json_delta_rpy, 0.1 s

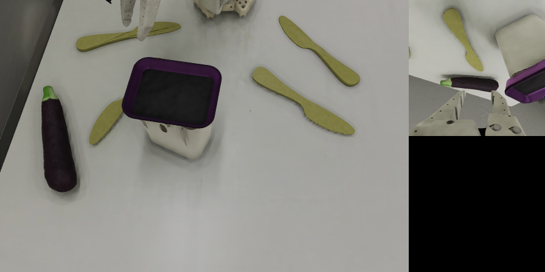R 153 -124 141, 40 -35 -85, 80 58 14, 29. Camera 479 -40 495, -43 0 -90, 2 100 -1

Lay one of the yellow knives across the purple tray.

{"arm": {"position": {"x": 0.5, "y": -2.4, "z": -21.0}, "rotation": {"roll": -1.1, "pitch": 2.9, "yaw": 4.0}, "grip": 0.26}}
